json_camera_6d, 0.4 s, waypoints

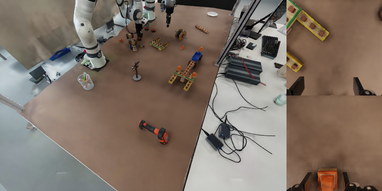R -43 -649 1347, 2 56 83, 40 76 -52, 54. L 254 -742 1246, 1 56 83, 3 -83 56, 80. Camera 765, -2 -56 -83
{"right": {"position": [-0.043, -0.649, 1.347], "rotation": [0.916, -0.339, 0.213, 0.400, 0.755, -0.519], "gripper": 0.054}, "left": {"position": [0.254, -0.742, 1.246], "rotation": [-0.999, -0.023, 0.024, 0.032, -0.827, 0.561], "gripper": 0.080}}

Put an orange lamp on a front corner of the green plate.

{"right": {"position": [-0.044, -0.647, 1.345], "rotation": [0.916, -0.338, 0.214, 0.400, 0.754, -0.521], "gripper": 0.054}, "left": {"position": [0.254, -0.742, 1.246], "rotation": [-0.999, -0.023, 0.024, 0.032, -0.827, 0.562], "gripper": 0.079}}
